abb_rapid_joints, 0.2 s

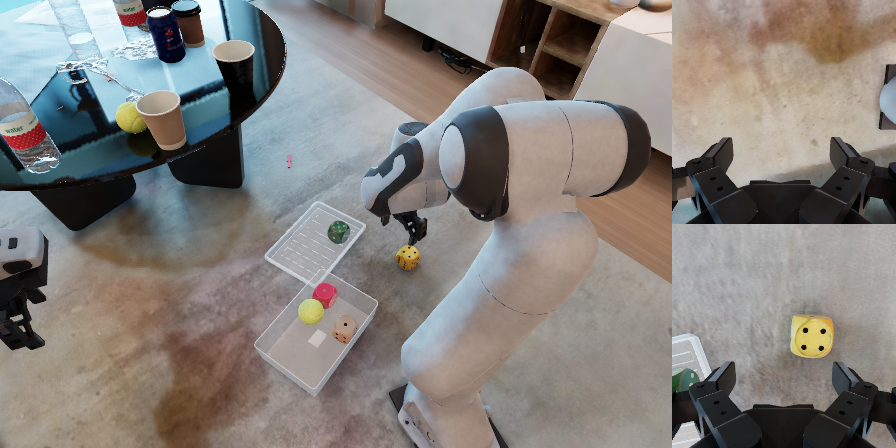R joints 11 -6 -28 -156 -6 151 15, 383 -435 112, -1 0 -100, -94 -33 1, 85. L joints 0 -41 -1 -154 -1 112 46, 326 322 306, -1 0 -100, -100 2 1, 85. Camera -200 -7 973, 60 -26 -76, -40 -92 0
T_ROB_R: MoveAbsJ [11.5,-5.9,-27.8,-156.2,-5.8,150.5,14.7], vmax, fine, tool0;
T_ROB_R: g_MoveTo 84.9;
T_ROB_L: MoveAbsJ [0.1,-41.2,-0.9,-154.0,-1.0,112.3,45.7], vmax, fine, tool0;
T_ROB_L: g_MoveTo 84.9;

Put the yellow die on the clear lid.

T_ROB_R: MoveAbsJ [10.1,-7.7,-28.5,-158.0,-7.6,150.9,14.8], vmax, fine, tool0;
